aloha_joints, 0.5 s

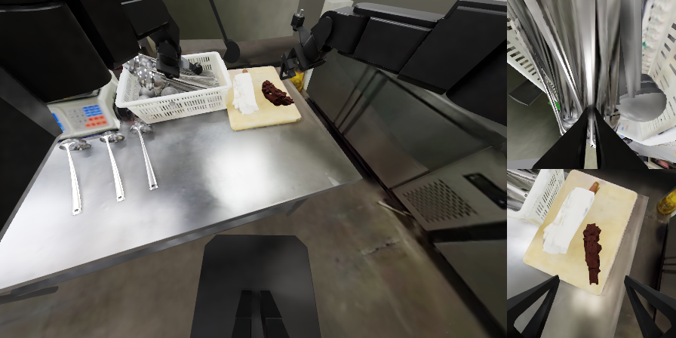R joints -84 26 88 -64 -85 -3 53, 766 -111 177, 47 32 -82, 58 -81 1, 99. L joints 87 -18 -96 25 17 -59 -43, 801 356 143, 37 50 -78, -90 -1 -43, 9. Torso joints 107. Base. Camera 215 24 437, 50 0 -86, 1 -100 1
[1.526, -0.323, -1.675, 0.440, 0.302, -1.021, -0.752, 0.09, -1.471, 0.454, 1.536, -1.120, -1.482, -0.046, 0.923, 0.99, 0.107, 0.000, 0.000, 0.000]

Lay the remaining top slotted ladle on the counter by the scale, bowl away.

[1.559, -0.426, -1.647, 0.579, 0.353, -1.056, -0.852, 0.00, -1.471, 0.454, 1.536, -1.120, -1.482, -0.046, 0.923, 1.00, 0.107, 0.000, 0.000, 0.000]
